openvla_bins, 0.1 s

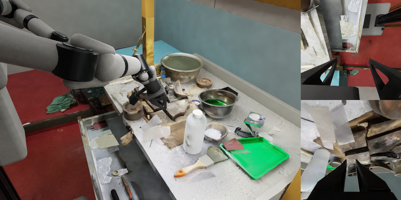R 54 22 917, 43 71 56, -11 -57 81, 24. L -302 -48 1033, 1 83 56, -89 26 -37, 89. Camera 839, 0 -82 -57

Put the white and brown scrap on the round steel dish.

129 130 129 128 128 127 67 128 128 128 128 128 128 254
